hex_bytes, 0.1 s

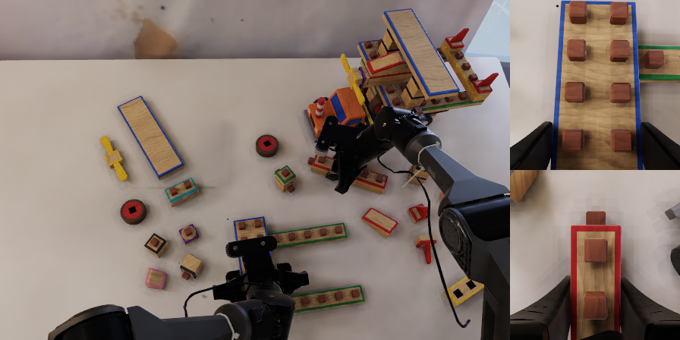R 171 828 456, -33 94 12, 36 1 93, 31. L 3 810 220, -8 86 51, 99 0 15, 65. Camera 845, 0 88 48, 100 0 0

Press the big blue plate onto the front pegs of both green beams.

8377F87937F77FD81AFFF80B7FA77D80080080038B
